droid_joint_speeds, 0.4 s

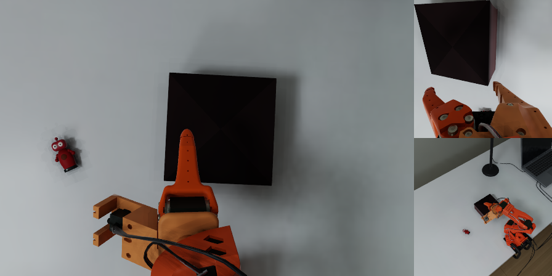R joints -14 -55 47 76 -11, 146 35 91, 36 9 -93, -93 2 -36, 70. Camera 189 26 477, 3 -3 -100, 3 -100 3

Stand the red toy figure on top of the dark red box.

[-0.41, 0.72, -0.51, 0.03, -1.02, 0.67]
